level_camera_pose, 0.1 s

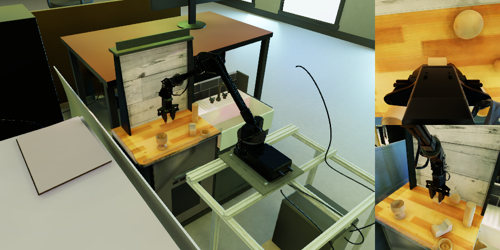R -84 713 1105, -2 100 2, 87 1 49, 28. Camera 766, 0 56 83, 100 0 0
R479678526498600502587501549028

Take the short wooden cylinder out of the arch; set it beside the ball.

R478680527499600502585500552000
